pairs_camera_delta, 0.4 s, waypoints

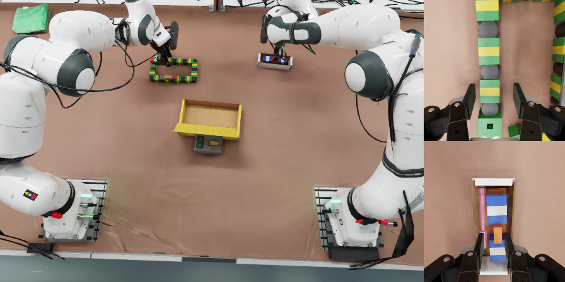R 291 -389 1242, 1 35 94, 14 -93 34, 30. L -200 -376 1278, 21 37 91, -7 93 -36, 50. Camera 1094, -1 -35 -94

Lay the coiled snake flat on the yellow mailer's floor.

R: position x=+0 y=+0 z=+0 grip=-1 | L: position x=+1 y=-1 z=+7 rotation rx=+0.8 ry=+0.4 rz=-0.4
